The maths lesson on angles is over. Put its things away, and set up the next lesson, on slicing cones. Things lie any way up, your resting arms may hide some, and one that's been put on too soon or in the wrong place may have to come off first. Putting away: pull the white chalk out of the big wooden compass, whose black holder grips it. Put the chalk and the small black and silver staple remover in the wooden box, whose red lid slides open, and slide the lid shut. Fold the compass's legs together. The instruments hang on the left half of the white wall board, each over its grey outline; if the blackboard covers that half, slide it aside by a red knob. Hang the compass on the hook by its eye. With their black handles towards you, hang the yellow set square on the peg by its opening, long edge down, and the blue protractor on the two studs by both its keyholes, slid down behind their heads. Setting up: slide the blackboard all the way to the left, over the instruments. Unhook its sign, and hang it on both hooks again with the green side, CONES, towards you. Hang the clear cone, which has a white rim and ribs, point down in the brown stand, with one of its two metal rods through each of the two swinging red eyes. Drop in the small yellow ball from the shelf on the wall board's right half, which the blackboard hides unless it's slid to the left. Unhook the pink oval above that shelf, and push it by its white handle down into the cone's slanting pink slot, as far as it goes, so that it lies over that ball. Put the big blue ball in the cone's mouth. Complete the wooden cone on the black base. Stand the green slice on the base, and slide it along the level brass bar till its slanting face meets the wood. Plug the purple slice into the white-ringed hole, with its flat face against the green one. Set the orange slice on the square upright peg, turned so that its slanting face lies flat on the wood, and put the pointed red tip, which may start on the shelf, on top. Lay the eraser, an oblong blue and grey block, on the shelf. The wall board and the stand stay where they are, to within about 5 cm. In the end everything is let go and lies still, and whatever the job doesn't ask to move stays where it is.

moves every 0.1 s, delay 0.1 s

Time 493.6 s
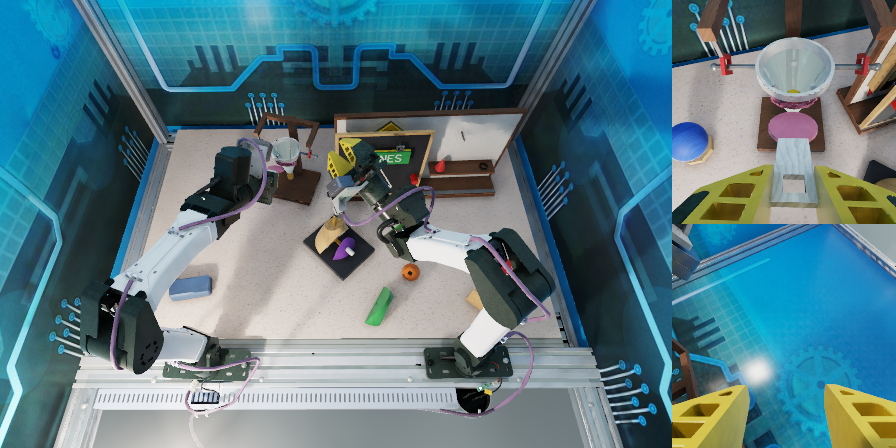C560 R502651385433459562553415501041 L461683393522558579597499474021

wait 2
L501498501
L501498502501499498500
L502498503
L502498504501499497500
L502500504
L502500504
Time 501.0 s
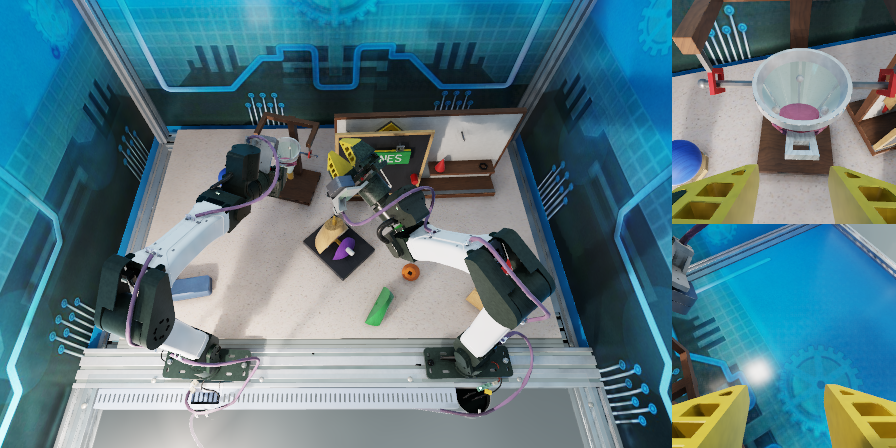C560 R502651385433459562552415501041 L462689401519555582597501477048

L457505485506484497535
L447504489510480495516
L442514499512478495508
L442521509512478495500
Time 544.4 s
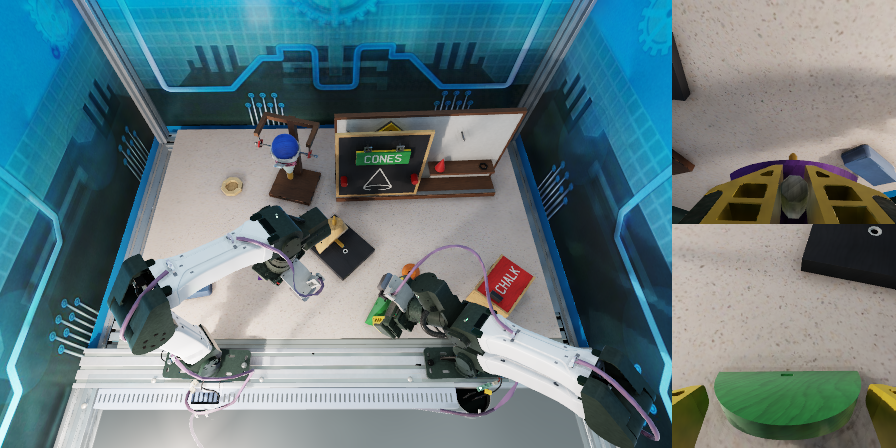C560 R532730328435567535548501588085 L468707340478596515442500419012

R500500500500500500488 L501499500
R500500500500500500488
R500500499500500500494
R500500499500500500494
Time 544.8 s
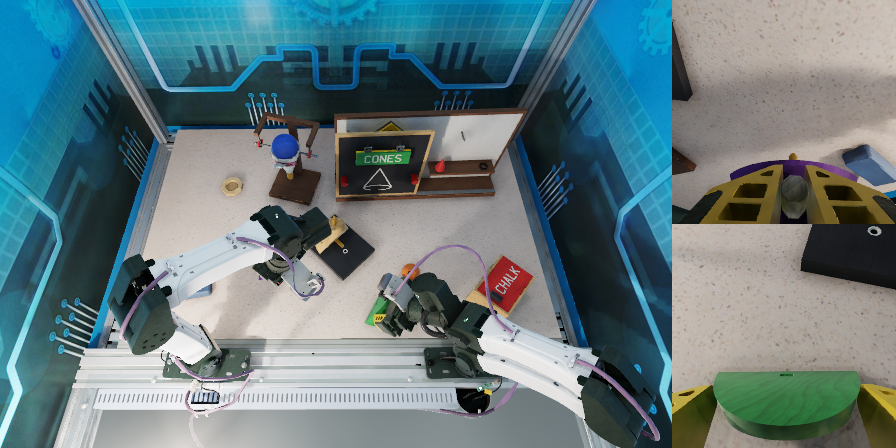C560 R532730328435567535548501588078 L468706340478596516442500419012

R500501499500500500494
R500501500500500499504
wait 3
R503495497499500498500
R507490494496500496500
R502475498498500498500
R495459504502500502500
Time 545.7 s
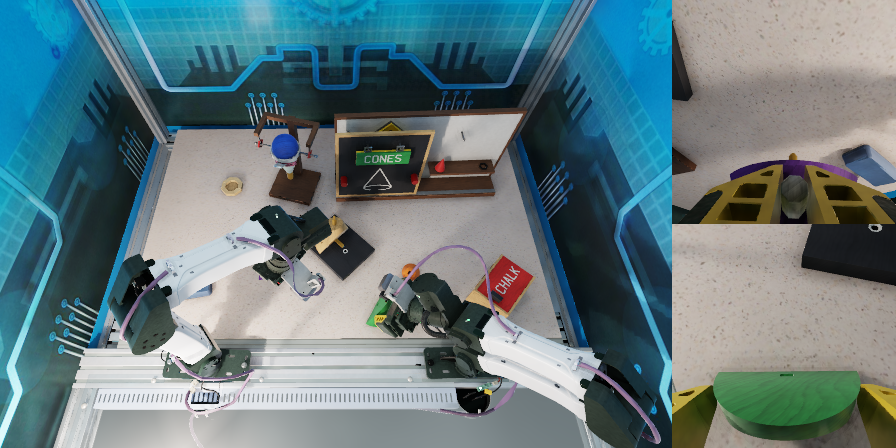C560 R533729327436568534548501588078 L468706340478596516442500419012

R490458515505503505500
R489465521505506506500
R487479529503509504500
R483485539502512504500
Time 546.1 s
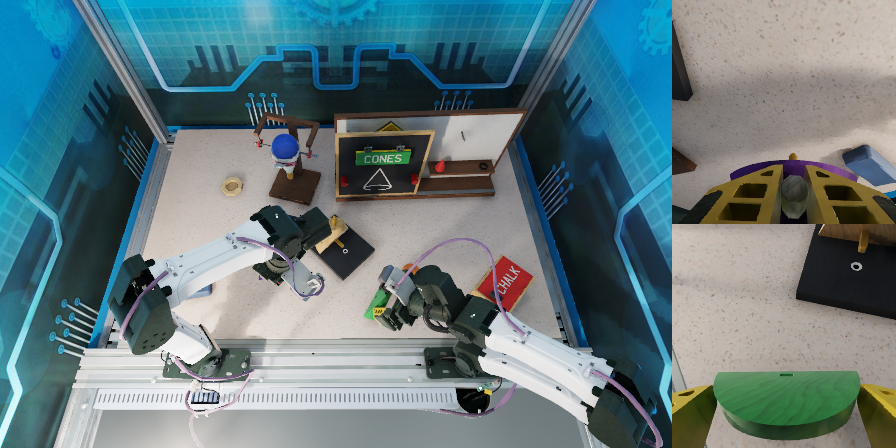C560 R531721329434566537549501587078 L468706340478596516442500419012

R478485549503513503500
R473481555504514505500
R474475551507512506500
R474475548507511507500
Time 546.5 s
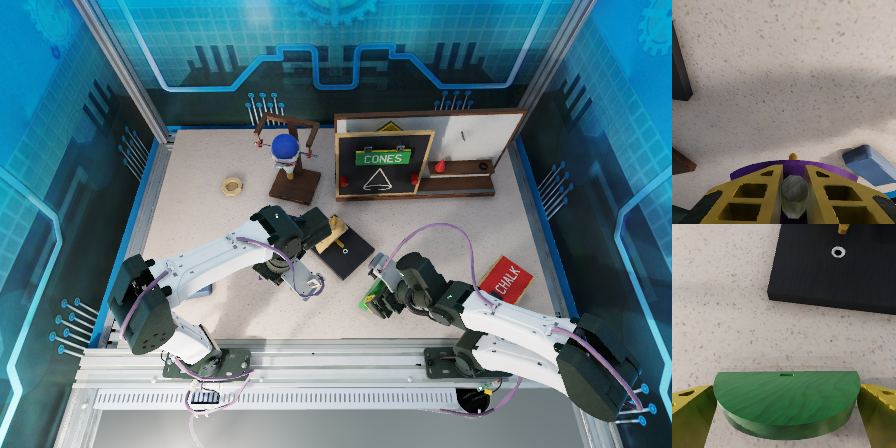C560 R527725338443573538558503581078 L468706340478596516442500419012

R476476546507511506500
R481480536506508505500
R483479532507507506500
R485478530507506507500
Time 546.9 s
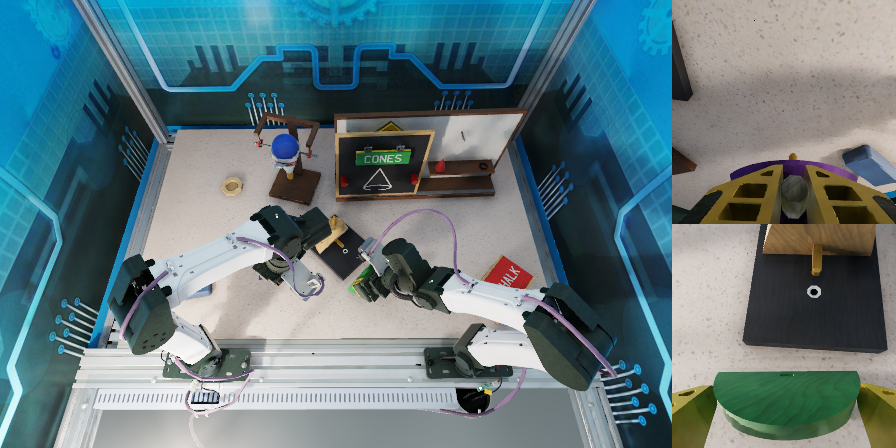C560 R522724347445572543564502577078 L468706340478596516442500419012

R484483531506505505500
R484487529506505504500
R485489526505504504500
R487490523505503504500
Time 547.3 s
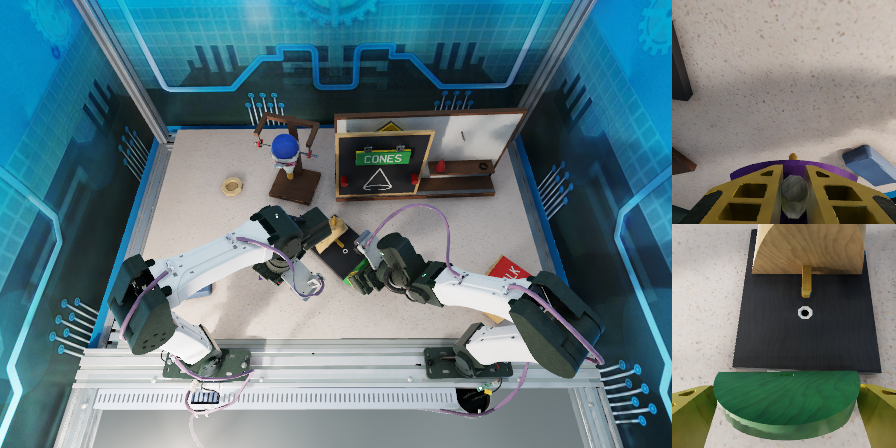C560 R519724351446571546566502575078 L468706340478596516442500419012

R487489522505503504500
R489488519505503503500
R490490518504503503500
R491492518503502502500
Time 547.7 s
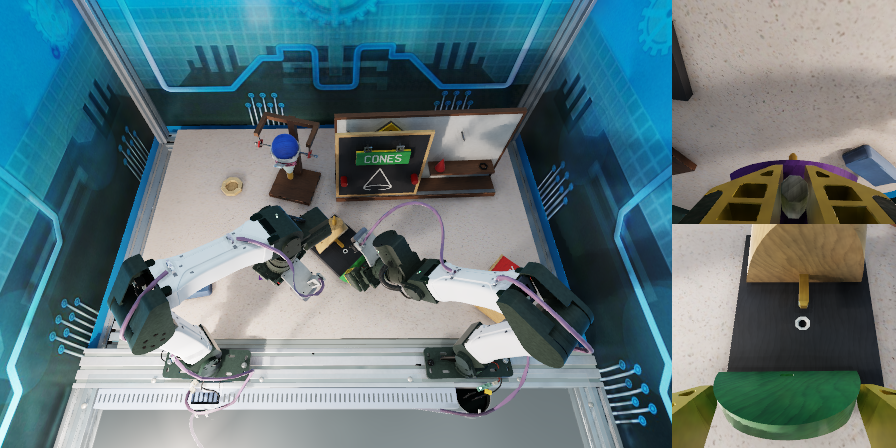C560 R517725354446570547567502574078 L468706340478596516442500419012

R490494518503502502500
R492494516503502502500
R494494513502502502500
R496494511
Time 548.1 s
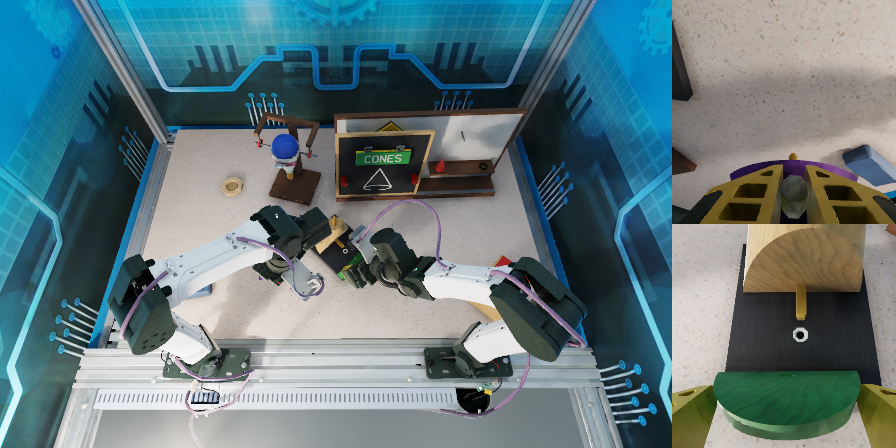C560 R516725356446569548568502574078 L468706340478596516442500419012

R496494510
R496494510
R496494510
R496494510
R496494510
R496494509
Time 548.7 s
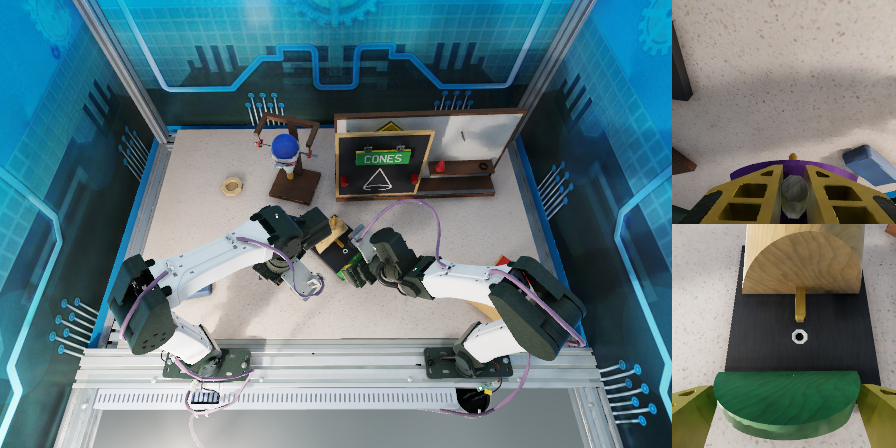C560 R515725356446569548568502573078 L468706340478596516442500419012

R497494507
R498495504
R498496503
R498496503
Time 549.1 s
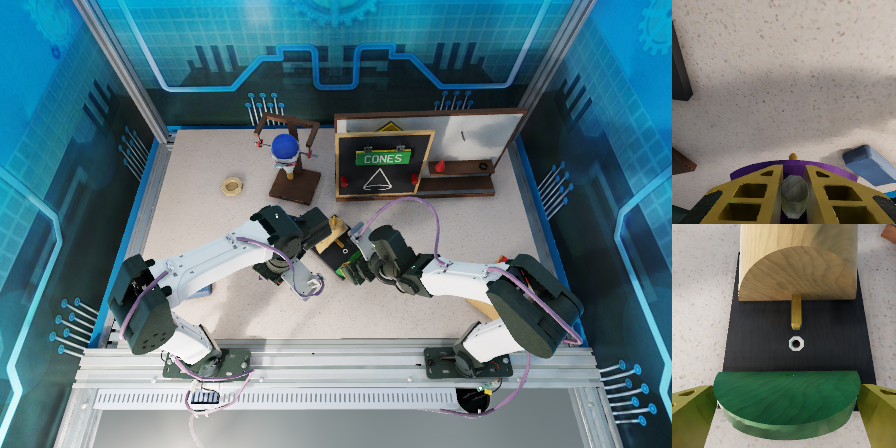C560 R515725358446569548569503573078 L468706340478596516442500419012

R498496503
R498496503
R499496503
R499496503
R499496503
R499496503
R498496503
R498496503
R499496503
R499497502
R499497502
R499497502
R499497502
R499497502
R499497502
R499497502
R499497502
R499498502
R499498501
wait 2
R497500506502500500500
R495500510503501500500
R494500511503501500500
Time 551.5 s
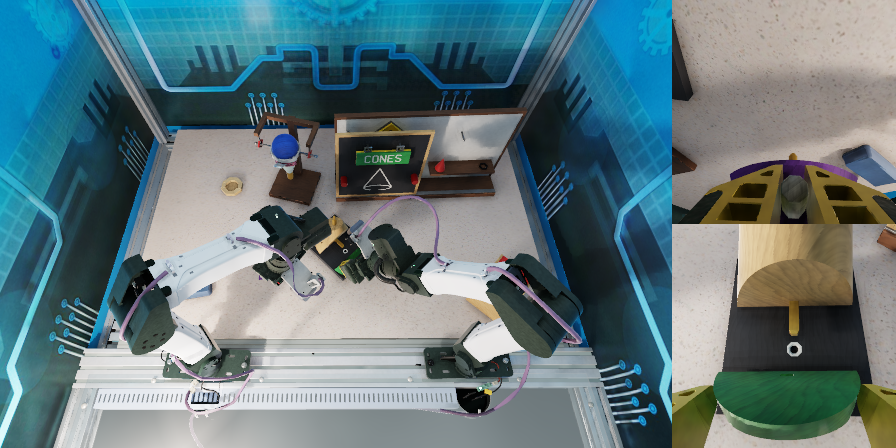C560 R514724359446568549569502572078 L468706340479596516442500419012

R495501510
R495501509
R495502509502501500500
R496502507
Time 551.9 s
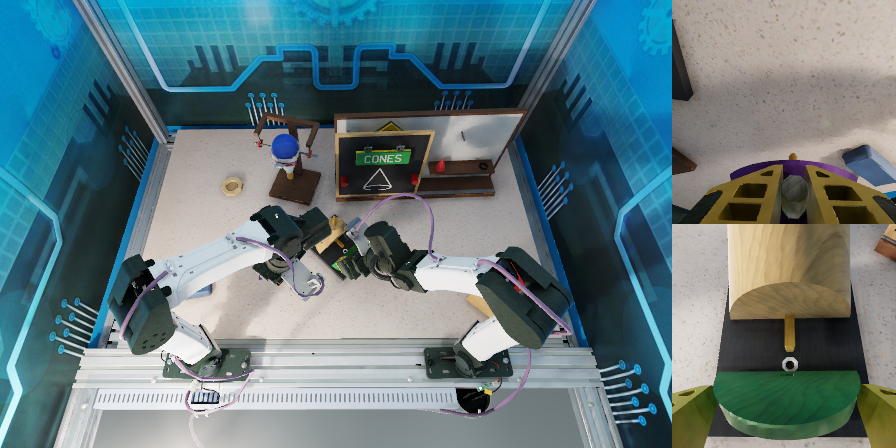C560 R512725362447568551570501572078 L468706340479596516442500419012

R496501506
R495500506
R496500505
R497500503
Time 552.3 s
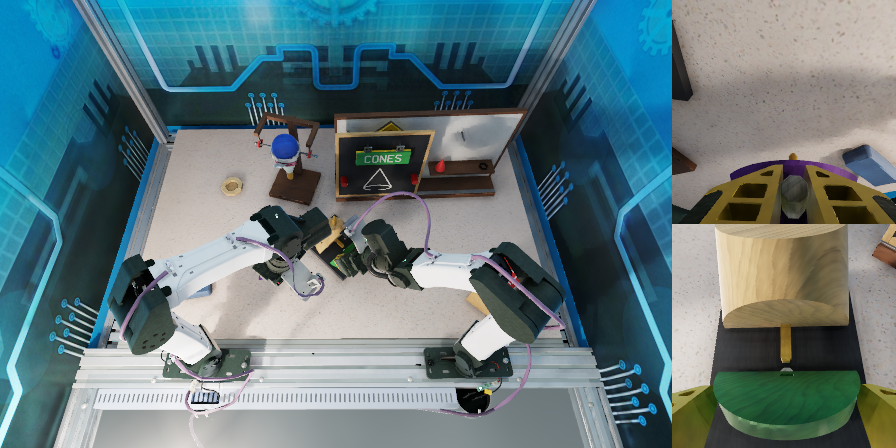C560 R511725364447567552570501571078 L468706340478596516442500419012

hold
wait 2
R499502500
R498503501499500500500
R498502501
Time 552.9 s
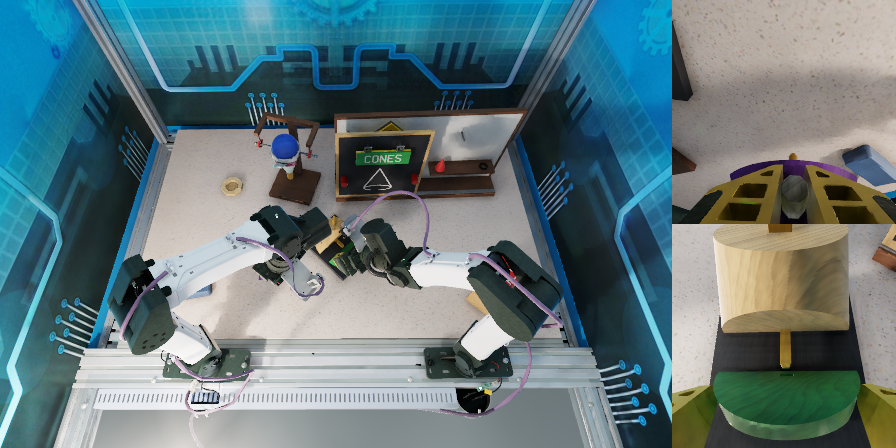C560 R511725364447567552571500571078 L468706340478596516442500419012

hold
hold
hold
hold
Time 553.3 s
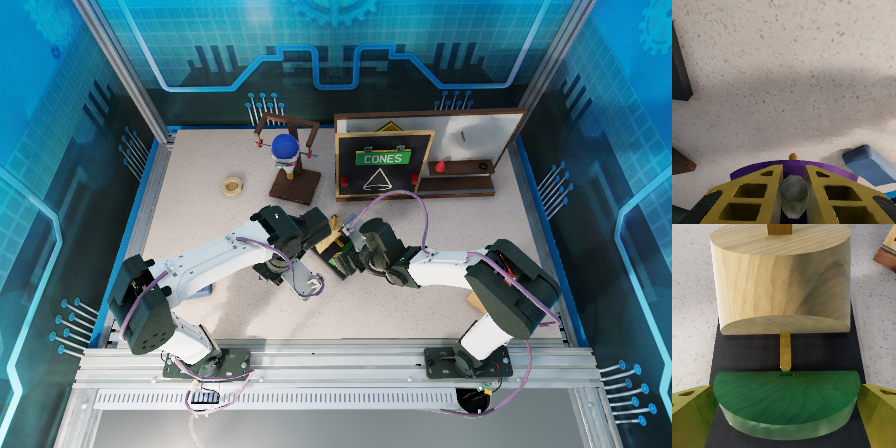C560 R510725365447567552571501571078 L468706340478596516442500419012

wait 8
R499501500500501501500
R499501501
R498501502
R497500503
R496500503
R496500503
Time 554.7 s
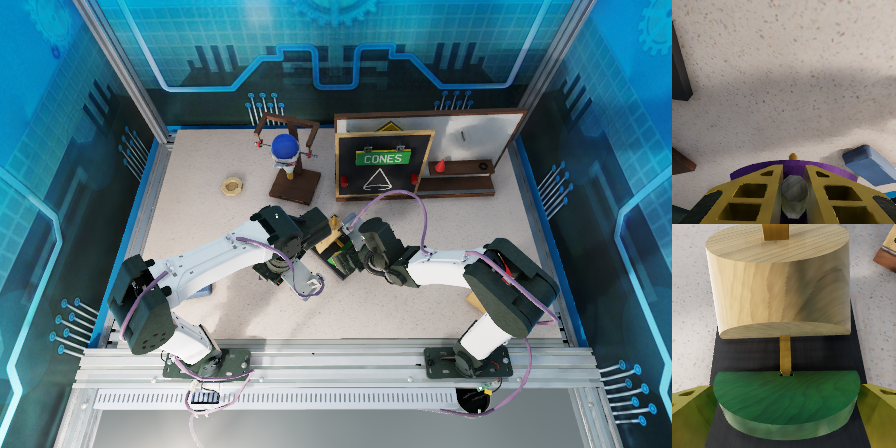C560 R510725365447567552571501570078 L468706340478596516442500419012

R496501504
R495500505
R495500504
R495500504
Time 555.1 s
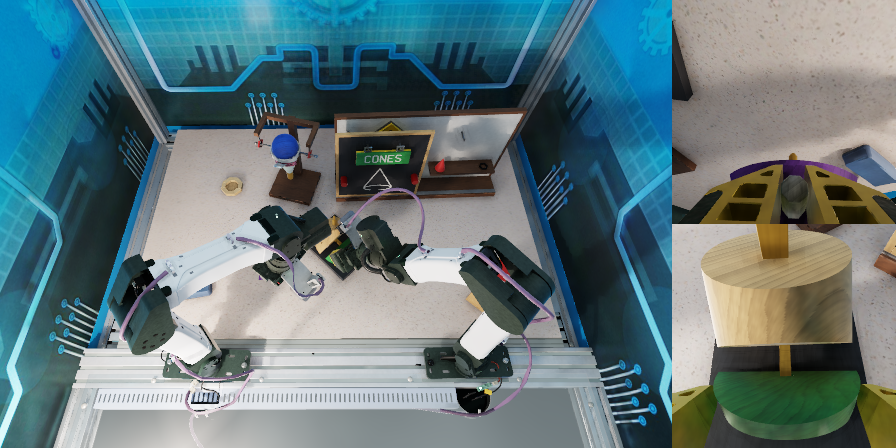C560 R508725367447567553571502570078 L468706340478596516442500419012

R495500504
R495500504
R494500505
R493500506
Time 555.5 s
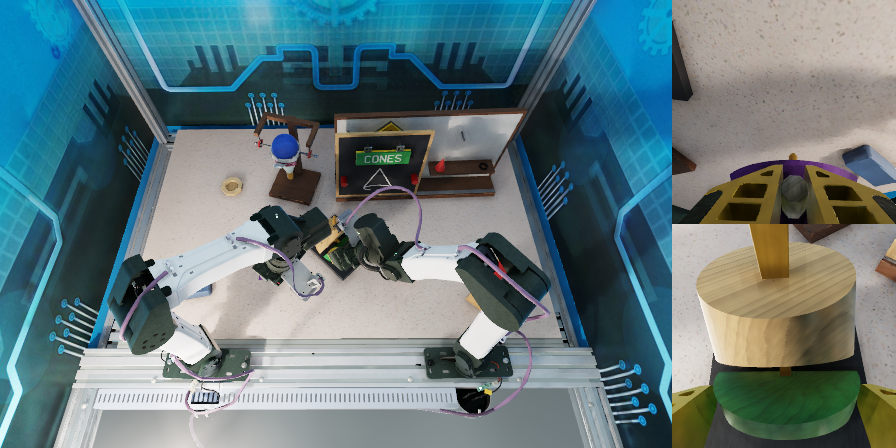C560 R507725368447567553571502570078 L468706340478596516442500419012

R493500506
R493500506
R500500500
R500500500
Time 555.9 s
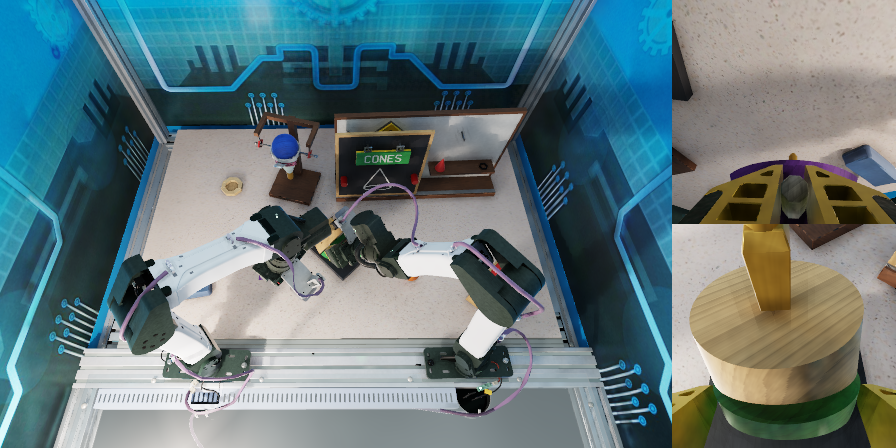C560 R505725370447567553571502570078 L468706340478596516442500419012

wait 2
R499500501
R498500502
R496500504
R496500505
R497500504
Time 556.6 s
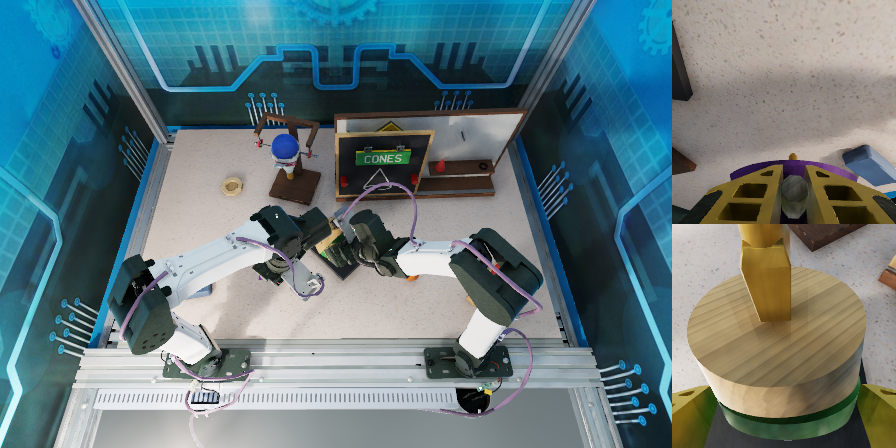C560 R505725370447567553571502570078 L468706340478596516442500419012

R497499503
R500500500
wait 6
R499500500500499500500
hold
hold
R499500501500498500500
hold
hold
R500500502
R500500502
R500500502
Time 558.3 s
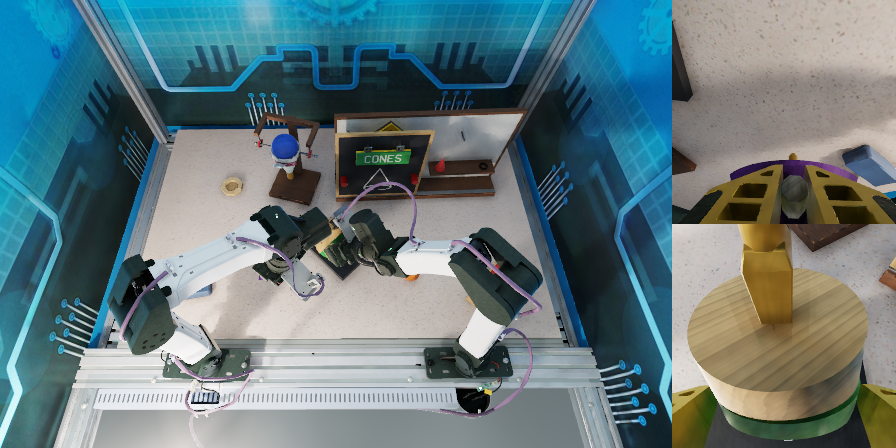C560 R504725370447567552571502570078 L468706340478596516442500419012

R500500502
R500500502
R499500502
hold
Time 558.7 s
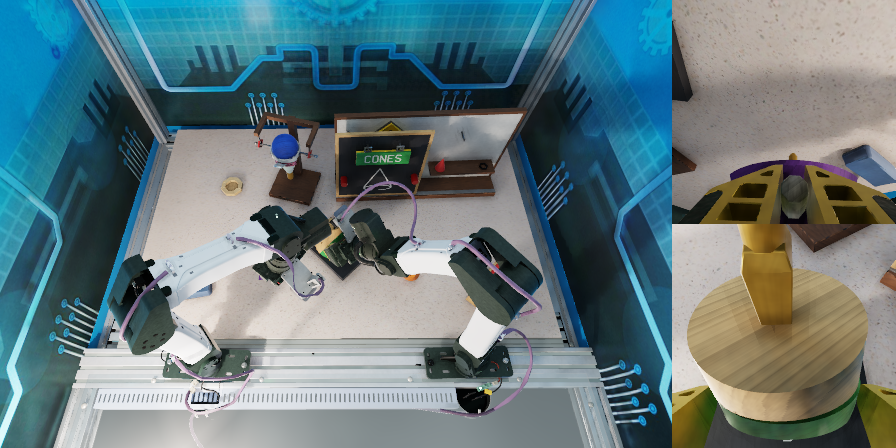C560 R504725370446567552570502571078 L468706340478596516442500419012

hold
hold
hold
R501501501500500499516
